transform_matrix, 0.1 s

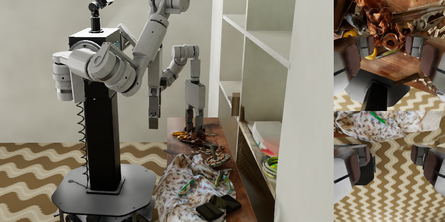R 331 -428 355, -2 -1 -100, 1 -100 1, 101. L 466 156 64, 0 0 -100, 49 -87 0, 80. Camera 514 -1776 889, -10 93 -34, 99 10 0
right matrix: 1.000 0.008 -0.018 0.331 0.008 -1.000 -0.007 -0.428 -0.018 0.007 -1.000 0.355; gripper: 0.101
left matrix: 0.871 0.492 0.000 0.466 0.492 -0.871 -0.002 0.156 -0.001 0.002 -1.000 0.064; gripper: 0.080

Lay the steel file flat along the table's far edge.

left matrix: 0.870 0.493 0.000 0.467 0.493 -0.870 -0.003 0.155 -0.002 0.003 -1.000 0.081; gripper: 0.101
